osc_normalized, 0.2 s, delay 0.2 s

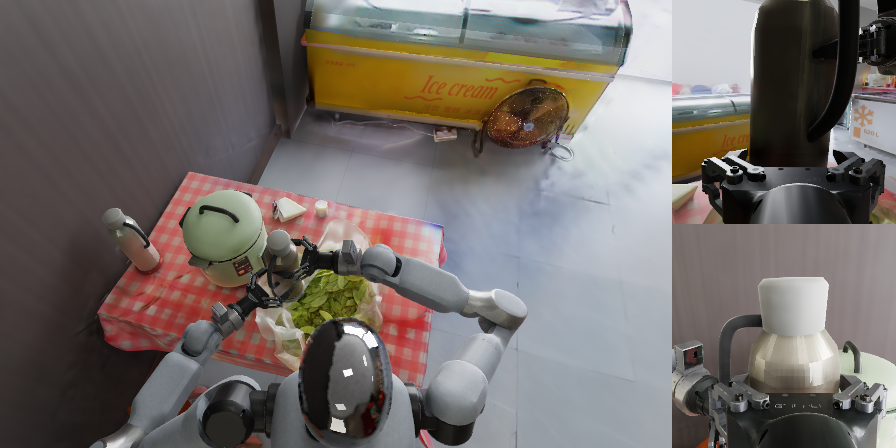R 418 180 402, 19 97 -18, 98 -19 0, 96. L 413 172 295, 71 -70 -8, -70 -71 0, 101. Camera -130 13 1384, 56 0 -83, 0 -100 0

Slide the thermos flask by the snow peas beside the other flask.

[0.000, 0.000, 0.000, 0.000, 0.000, 0.000, -0.09, 0.019, -0.017, -0.001, 0.000, 0.000, 0.000, -1.00]
